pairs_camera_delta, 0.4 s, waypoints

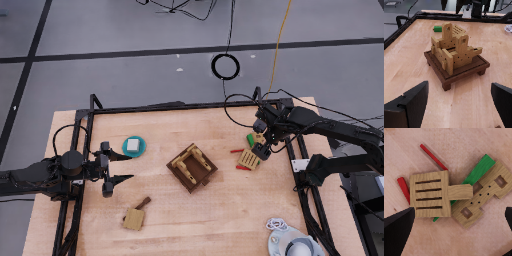R 269 59 963, -21 35 91, 59 -70 40, 84. L -216 134 854, 91 -2 42, 22 87 -44, 59. Camera 996, -1 -44 -90

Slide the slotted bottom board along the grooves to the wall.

R: position x=+14 y=+1 z=+4 rotation rx=+2.2 ry=-0.5 rz=-4.9 grip=+1 | L: position x=+0 y=+0 z=+0 rotation rx=+0.0 ry=+0.0 rz=+0.1 grip=-1
